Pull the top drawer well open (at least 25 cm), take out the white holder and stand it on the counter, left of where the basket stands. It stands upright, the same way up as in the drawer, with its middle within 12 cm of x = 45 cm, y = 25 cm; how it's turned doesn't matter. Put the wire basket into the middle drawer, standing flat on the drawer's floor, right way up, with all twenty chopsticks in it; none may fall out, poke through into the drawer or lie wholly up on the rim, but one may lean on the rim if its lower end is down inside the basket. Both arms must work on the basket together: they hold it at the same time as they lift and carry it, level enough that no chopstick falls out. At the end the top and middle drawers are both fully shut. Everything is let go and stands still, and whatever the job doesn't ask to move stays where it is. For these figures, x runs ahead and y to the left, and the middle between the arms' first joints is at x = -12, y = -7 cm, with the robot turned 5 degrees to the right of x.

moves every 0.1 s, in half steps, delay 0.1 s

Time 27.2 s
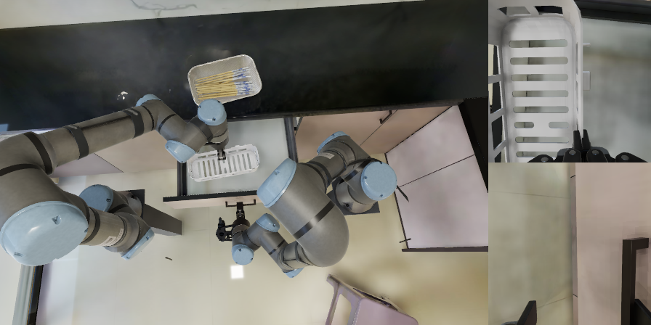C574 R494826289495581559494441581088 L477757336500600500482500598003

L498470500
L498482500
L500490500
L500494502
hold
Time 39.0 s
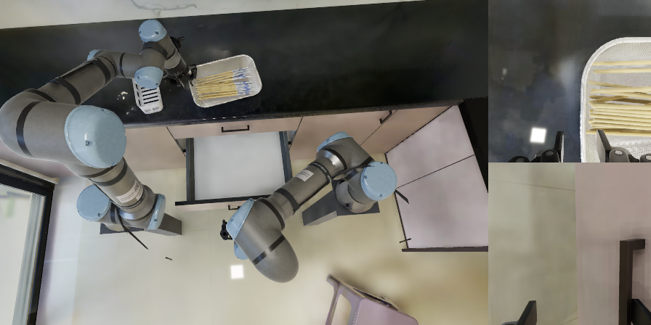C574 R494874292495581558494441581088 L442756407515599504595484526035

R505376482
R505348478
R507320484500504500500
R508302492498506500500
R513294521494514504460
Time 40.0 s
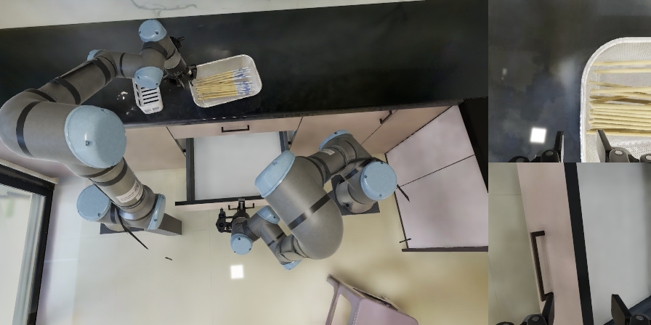C574 R495824296498584554506446584052 L442756407515599504595484526035

R529332646477544517493
R530336650477546517493
R530336652475546517500
R530338652475546517500
R530338652475546517500
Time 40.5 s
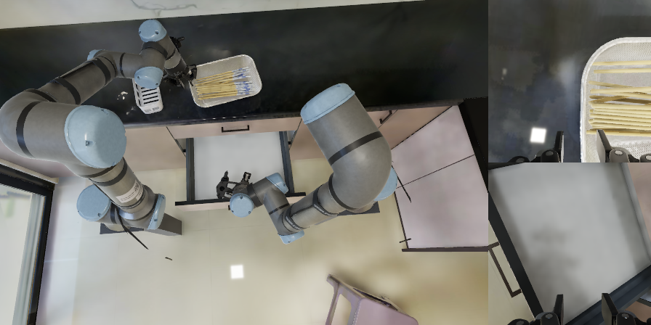C574 R498799317502590543530458586040 L442756407515599504595484526035

R530338652475546517500
R532340654475546517500
R530342656475546517500
R530350664475548517500
R529358670475548517500
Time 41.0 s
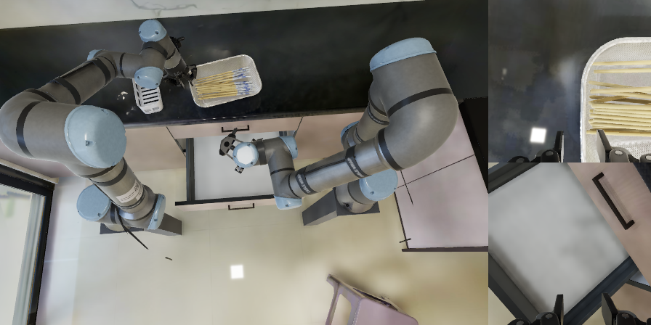C574 R502775340502595530553473580040 L442756407515599504595484526035

R531374680475550517495
R530388690473550519495
R532410700473550519495
R531430708473550519490
R531456714473550519500
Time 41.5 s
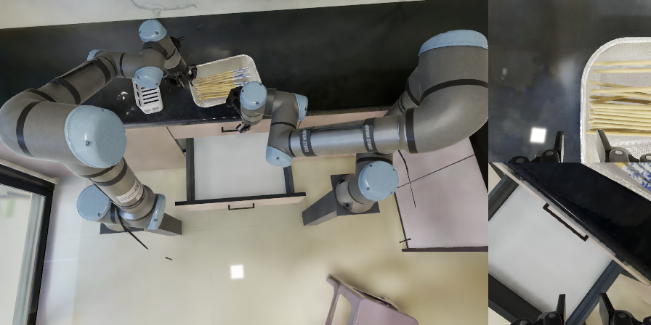C574 R506756367499599516574489566035 L442756407515599504595484526035

R531480718475550519500
R529498716475548517500
R527512714475546517505
R526518698477542515505
R525522682479538513505
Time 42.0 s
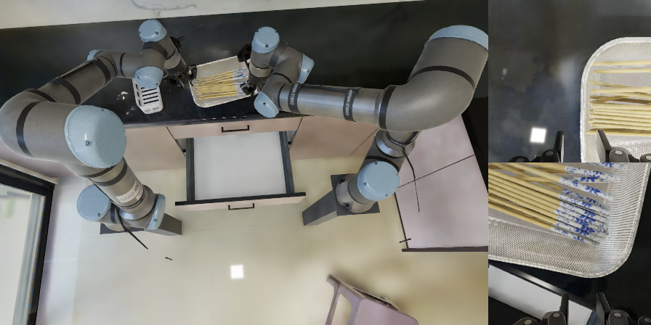C574 R509752398492600504589505546030 L442756407515599504595484526035

R522522655483532511505
R519522633486528509500
R515518603488522507500
R512516581490516505500
R509512553494510504500
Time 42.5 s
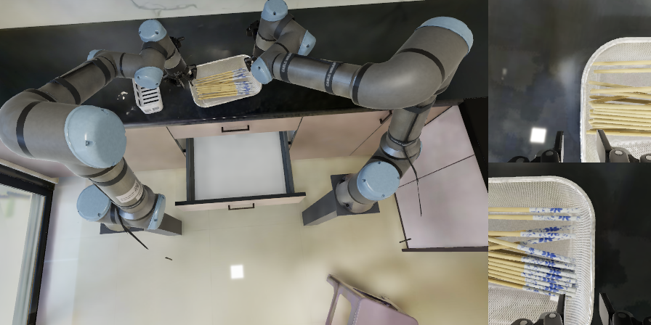C574 R512755421486599498594514530036 L442756407515599504595484526035

R506510532496506502500
R505508516
R504506508
R502506502
R502506500
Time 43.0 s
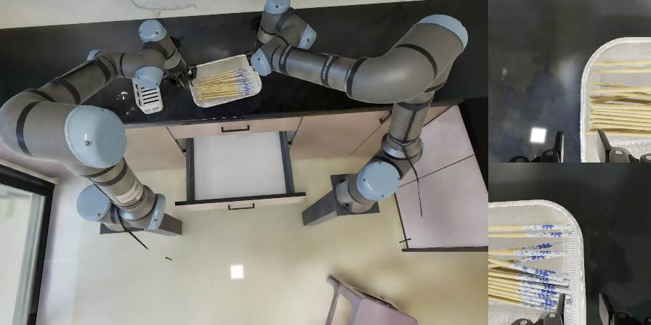C574 R513755426485599496595516527036 L442756407515599504595484526035

R502506500
R502504500
hold
hold
hold
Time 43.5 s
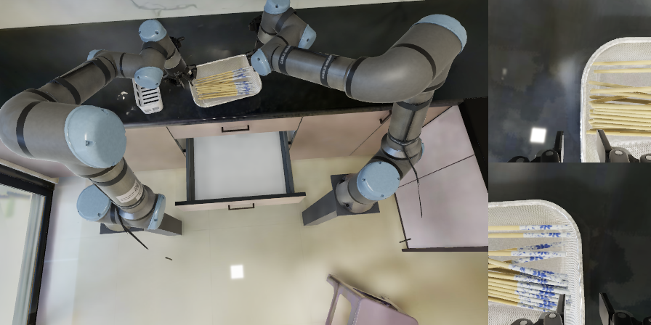C574 R513756426485599496595516526036 L442756407515599504595484526035

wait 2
R498514502500498500494 L506512498500498500495
R494530504500496500494 L514526497500496500495
R492542504500496500494 L516540497500496500495
R492552502 L516550499
R492548500 L512548501
R494542498 L510542501
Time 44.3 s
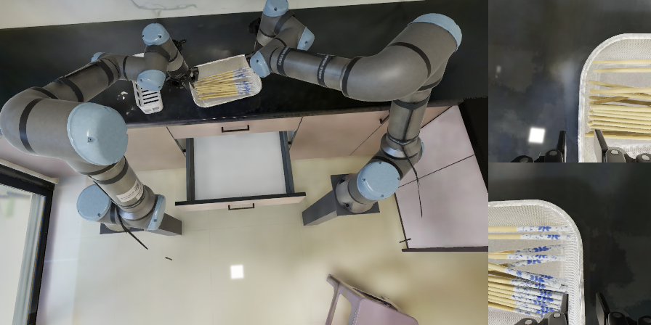C574 R512760427485599496595516528029 L443760406515599504595484527030

R496530498 L506530500
R498518498 L504518500
R498510498500500500471 L502510500500500500470
R498504498500500500471 L500504500500500500470
R500502498500500500471 L500502500500500500470
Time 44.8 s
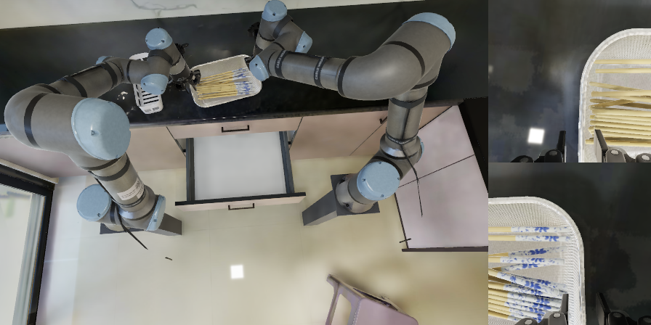C574 R512764427485599496595516528029 L444764406515599504595484528030

hold
R500502498500500500486 L500500500500500500481
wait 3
R502492496 L500490498
R502482494 L500480496
R503468490 L500468492
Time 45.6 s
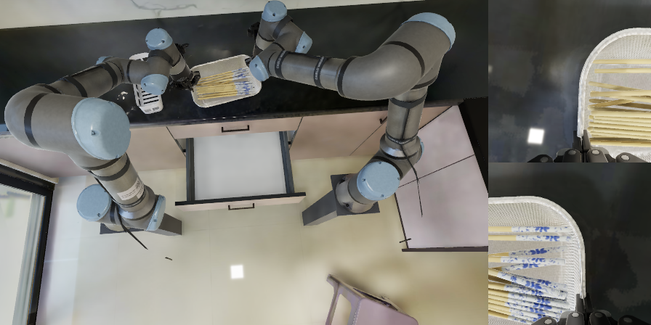C574 R511764426485599496595516528003 L444764406515599504595485528003

R503456490 L501454490
R503454490 L500452492
R500456492 L500456492
R500468494 L500466494
R500478496 L500476498
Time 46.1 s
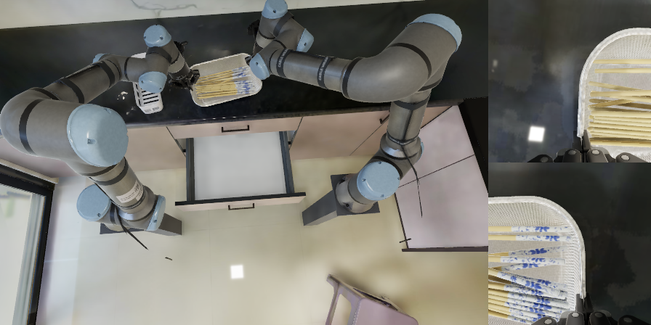C574 R512759425485599495595516528003 L444759405515599504595485528003

R500486498 L500484500
R500490500 L500490500
R500492502 L500492502
R500494502 L500494502
R500496502 L500494502
